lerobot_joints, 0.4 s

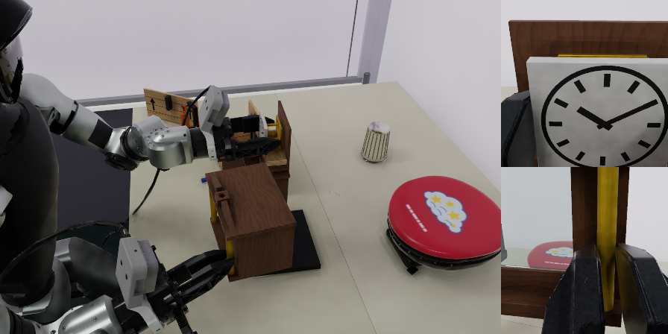R joints 40 -111 5 -22 92 -71 0, 300 -235 267, 93 30 24, 30 -95 0, 8. L joints -58 10 -31 -12 -40 39 62, 404 14 267, 100 -1 7, -1 -100 -1, 54. Camera 280 -577 679, 12 77 -63, 99 -16 -1
{"right_j1.pos": 40.5, "right_j2.pos": -110.8, "right_j3.pos": 5.2, "right_j4.pos": -21.8, "right_j5.pos": 92.0, "right_j6.pos": -71.0, "right_j7.pos": 0.0, "right_grip.pos": 10, "left_j1.pos": -58.0, "left_j2.pos": 10.4, "left_j3.pos": -30.6, "left_j4.pos": -12.1, "left_j5.pos": -40.5, "left_j6.pos": 39.4, "left_j7.pos": 62.0, "left_grip.pos": 66}

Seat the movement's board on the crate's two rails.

{"right_j1.pos": 41.0, "right_j2.pos": -110.6, "right_j3.pos": 3.8, "right_j4.pos": -21.2, "right_j5.pos": 92.6, "right_j6.pos": -70.7, "right_j7.pos": 0.5, "right_grip.pos": 0, "left_j1.pos": -65.7, "left_j2.pos": 9.0, "left_j3.pos": -24.7, "left_j4.pos": -13.3, "left_j5.pos": -46.2, "left_j6.pos": 48.2, "left_j7.pos": 65.5, "left_grip.pos": 16}
